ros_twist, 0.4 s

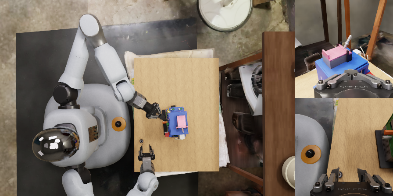R 347 -130 156, 3 49 -87, 100 -3 1, 39. L 470 15 306, 67 -58 -48, -65 -76 2, 0. Camera 343 132 1992, 2 1 -100, 99 -12 2

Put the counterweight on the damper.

right_twist: {linear: {x: -0.035, y: -0.026, z: -0.105}, angular: {x: -0.01, y: 0.00, z: 0.00}}
right_gripper: {position: 0.038}
left_twist: {linear: {x: 0.000, y: 0.000, z: 0.000}, angular: {x: 0.00, y: 0.00, z: 0.00}}
left_gripper: {position: 0.000}
